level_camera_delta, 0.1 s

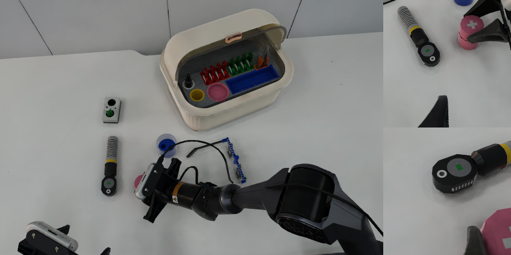R -123 840 243, -72 60 34, 40 -3 92, 47. L -212 685 79, 31 71 63, 89 1 -45, 89. Camera 896, 0 90 44, 100 0 0

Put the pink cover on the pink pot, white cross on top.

R501503503495500497495 L500500500500500500501
